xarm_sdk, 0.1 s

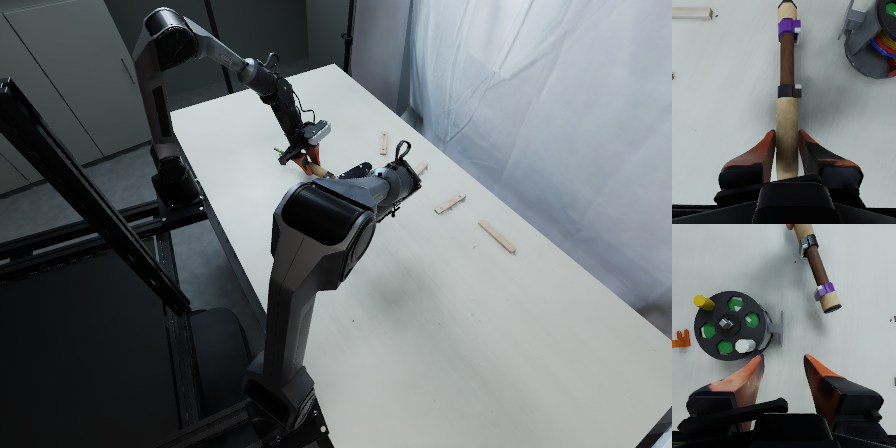R 325 -52 83, -2 41 -91, 100 4 0, 48. L 336 197 45, 18 -40 -90, -93 -36 -3, 26. Camera 14 -423 688, 33 51 -79, 84 -54 1
right.set_servo_cartesian([324.7, -52.0, 82.8, -179.8, -23.9, 91.9])
right.set_gripper_position(410)
left.set_servo_cartesian([335.6, 197.4, 45.0, -178.2, -25.7, -69.8])
left.set_gripper_position(219)

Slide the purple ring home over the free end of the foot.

right.set_servo_cartesian([324.7, -52.0, 82.8, -179.9, -23.9, 92.0])
right.set_gripper_position(414)
left.set_servo_cartesian([341.2, 160.4, 40.2, -179.3, -25.3, -77.6])
left.set_gripper_position(0)
